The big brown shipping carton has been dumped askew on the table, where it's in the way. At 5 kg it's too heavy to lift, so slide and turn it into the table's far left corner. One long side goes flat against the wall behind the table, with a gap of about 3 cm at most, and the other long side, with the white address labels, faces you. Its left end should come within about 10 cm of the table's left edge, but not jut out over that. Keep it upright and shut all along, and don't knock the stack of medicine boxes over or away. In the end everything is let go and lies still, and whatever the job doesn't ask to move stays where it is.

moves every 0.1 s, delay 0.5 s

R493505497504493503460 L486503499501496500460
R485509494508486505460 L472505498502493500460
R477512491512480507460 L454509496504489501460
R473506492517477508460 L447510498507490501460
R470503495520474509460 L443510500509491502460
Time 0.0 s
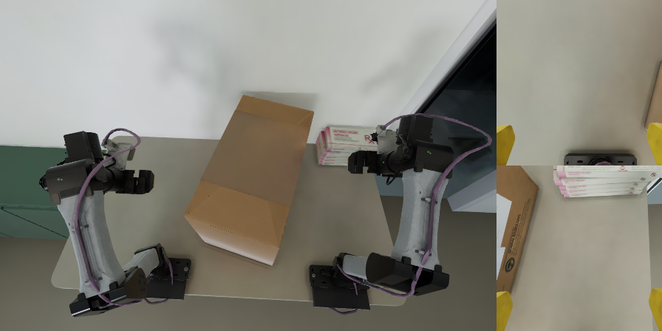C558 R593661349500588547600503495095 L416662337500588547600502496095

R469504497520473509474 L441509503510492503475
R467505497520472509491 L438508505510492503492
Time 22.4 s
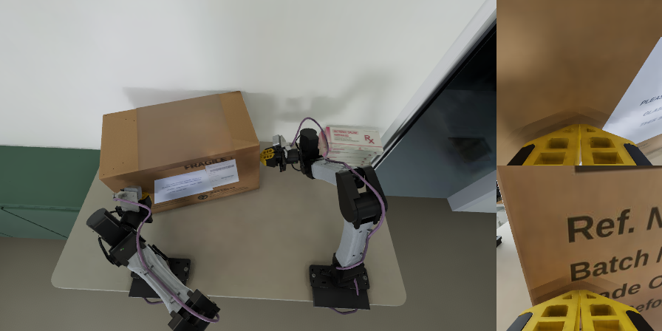C558 R511692378400510501501500600000 L412695343509531595600497492000

R442490481504499502500 L445487519503490515500
R442490482504499502500 L446486520503490516500
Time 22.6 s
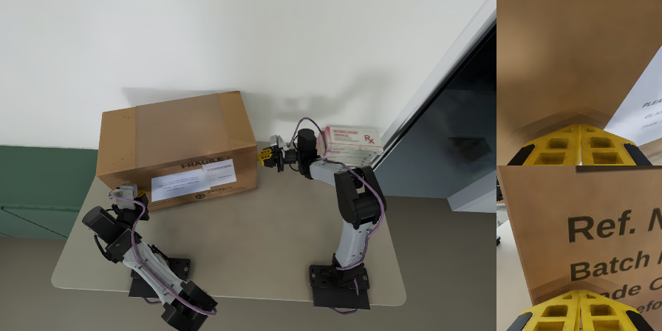C558 R508692377401510502502500600000 L409695345508530595600495493000

R442489483504500503500 L447485521502491516500
R441490484505500503500 L448486522502491515500
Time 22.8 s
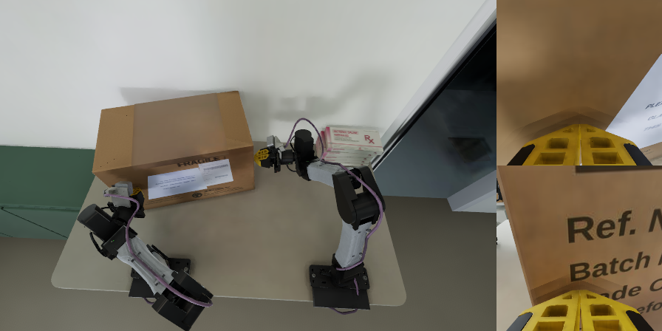C558 R505692377401511503503500600000 L405695347508530595600495493000

R441491485505500503500 L449485523502491514500
R442490487506500503500 L451485524502492514500
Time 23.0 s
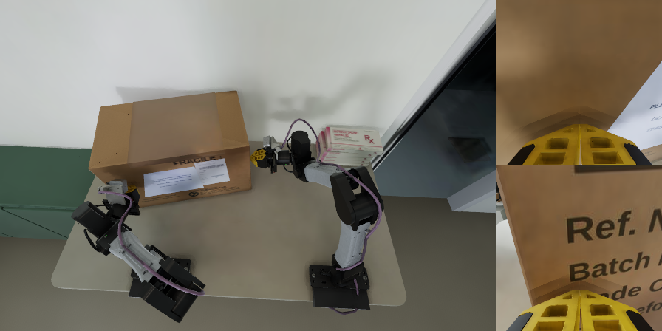C558 R502692377401511505505500600000 L400696350508530595600494493000

R443489488505500503500 L452489524502492513500
R443489490504501503500 L452491525502492513500
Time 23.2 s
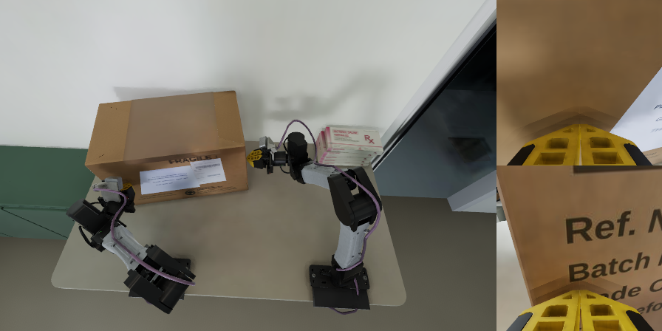C558 R499692377401511508508500600000 L395696352508529595600495493000

R443491491503501503500 L453490527502492513500
R442491493503502503500 L454490528501493512500
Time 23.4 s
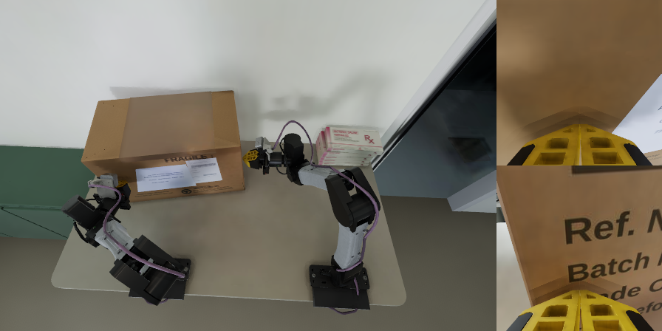C558 R496692376401512510510500599000 L392696354508530595600495493000

R443492495502503502500 L456491529501493511500
R444492496502504502500 L459491530501494510500
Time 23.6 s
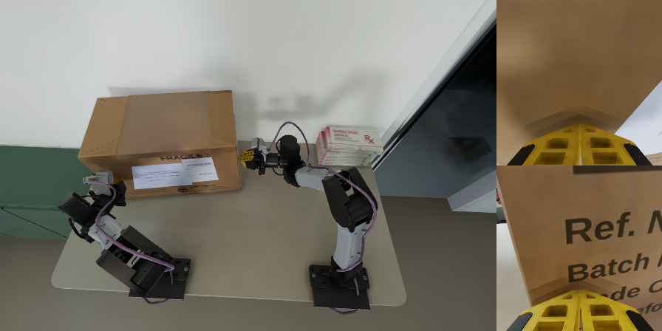C558 R492692376402511513513499599000 L386696358508529595600495493000

R447494497502504502500 L463493529501494510500
R443492494502503502500 L467492525501494510500
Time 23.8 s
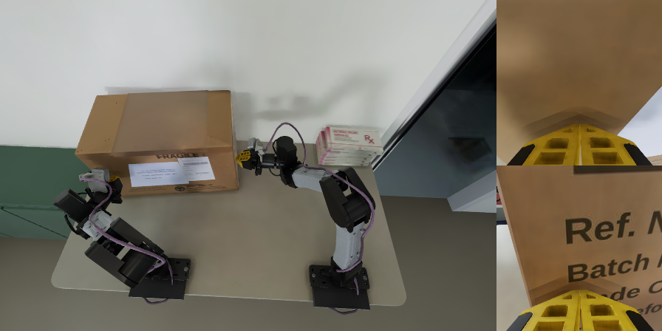C558 R489692376402511515515499599000 L382696361508529595600496493000

R444490496502503502500 L465492525500492511500
R451490496502503502500 L470491522500493510500
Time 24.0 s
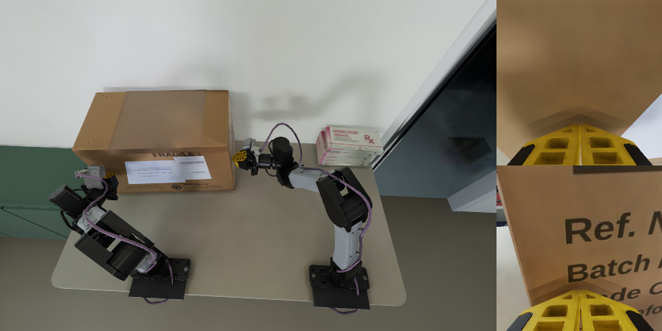C558 R486692377402511517517499599000 L377696364507529595600497493000

R457490496502503502500 L476494519500494508500
R459490496502503502500 L479496518501495507500
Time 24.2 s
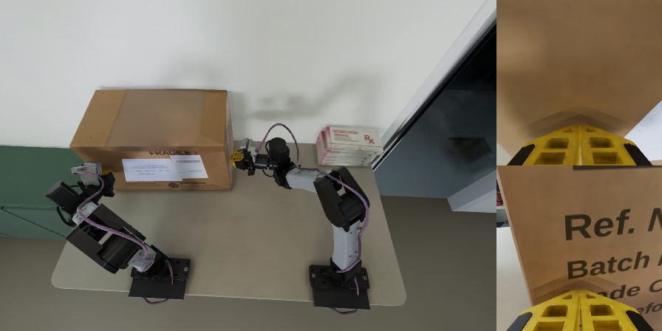C558 R484693377402511518518499598000 L374697367509529595600497492000

R460490497503503502500 L481498517501496506500
R460490497503503502500 L481499518501496506500
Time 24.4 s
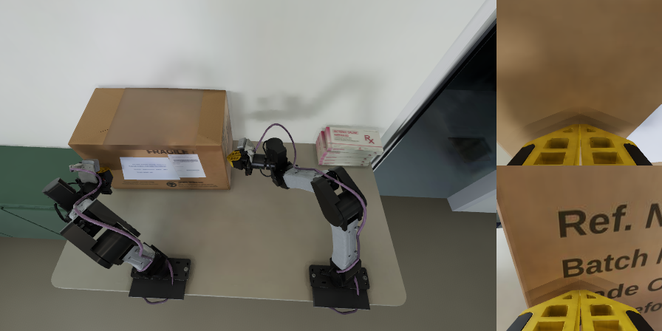C558 R482693378403511519519500598000 L372697369509529595600498491000

R461489498503503502500 L482499518500496505500
R462489498503503502500 L483498517500496505500
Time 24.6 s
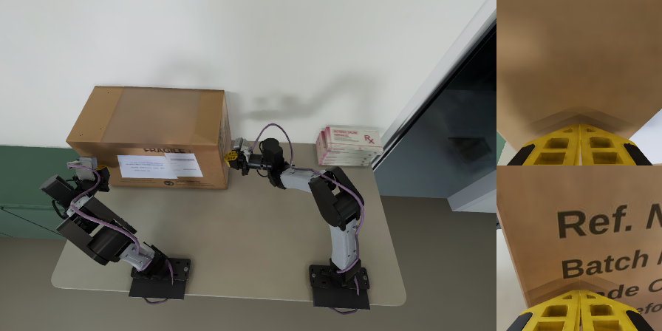C558 R479693378403512521521500598000 L369696371506530595600500494000

R462488498503503502500 L484497516500496505500
R462488499504504503500 L484497515500495505500
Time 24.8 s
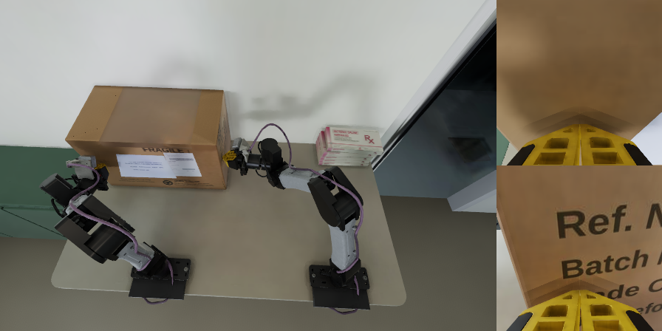C558 R477693378403512521522500598000 L367697372505530595600501494000

R462487498504504503500 L484496514499495505500
R462486498504504503500 L484496514499494506500
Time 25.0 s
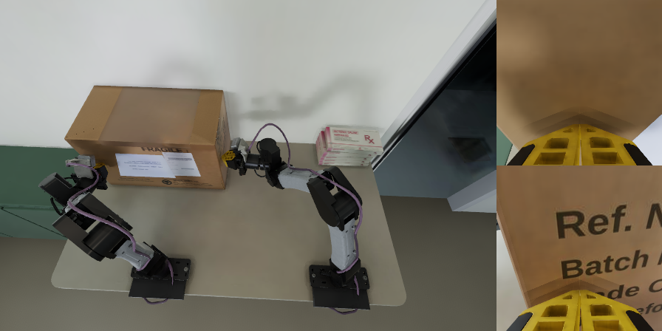C558 R477693378403512522522501598000 L366697373506529596600502494000

R500500500500500500500 L500500500500500500500
hold
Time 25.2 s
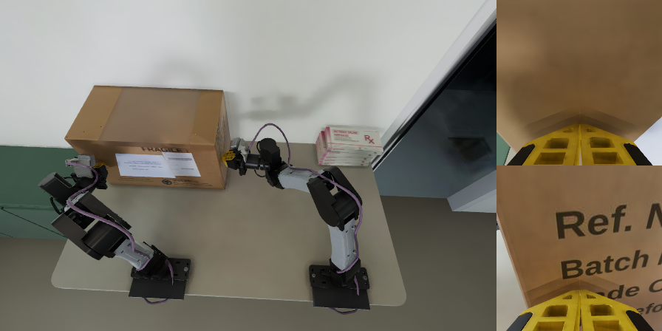C558 R477693378403512522522501598000 L366697374507528596600501493000

R498500498 L499500500
R495500496
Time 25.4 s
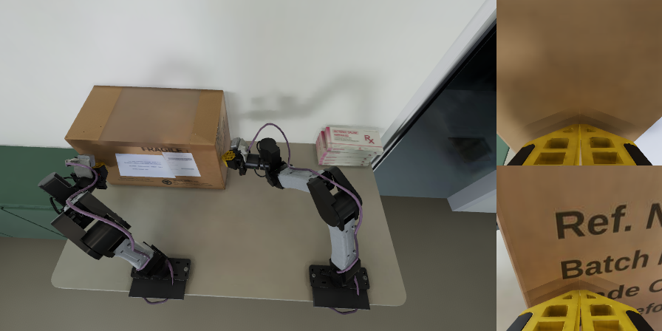C558 R477693378403512521522501598000 L366697374508528596600501492000

R495500496
R495499496
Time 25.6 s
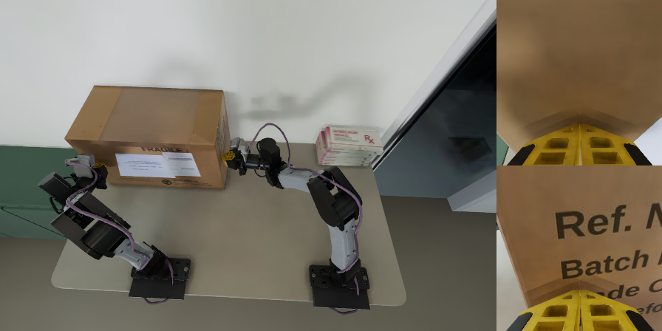C558 R477693378403512521522501598000 L366697374508529596600500492000

R495500496
R494500496
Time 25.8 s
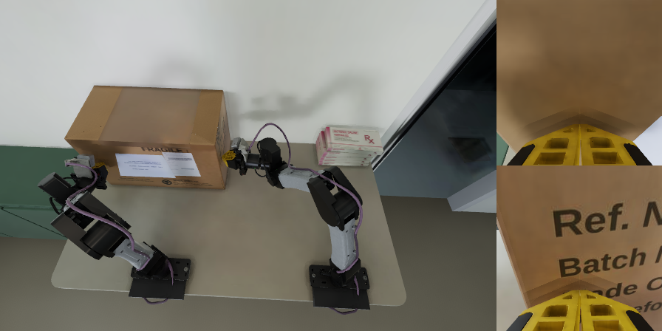C558 R477693378403512521522501598000 L366697374508528596600500492000

R494500495
R494500495
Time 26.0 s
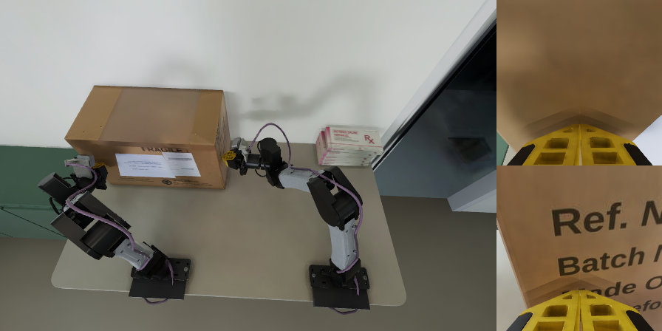C558 R477693379403512522522501598000 L366697373508528596600500492000

R494500496
R494500496
R494499496
R494500496
R495500496
R495499496
R495499496
R494500496
R494500496
R494500496
R494500496
R494500496
R495499497
R495499497
R496500497
R496499497
R496500497
R496499497
R496499497
R507498494 L498499489
R519496490 L498499478
R531489482500499500540 L499495465499500500540
R538476477502499501540 L498489456500499501540
R539463473504498502540 L501485453500500501540
R535461469504497502540 L506485453499502500540
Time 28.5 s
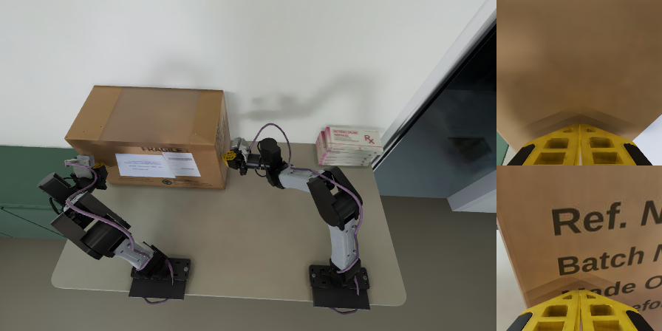C558 R477694379403512522522501598000 L366697373508528596600500492000

R528469469503496502540 L509488460499503499540
R523479471501496500528 L509487467499503499527
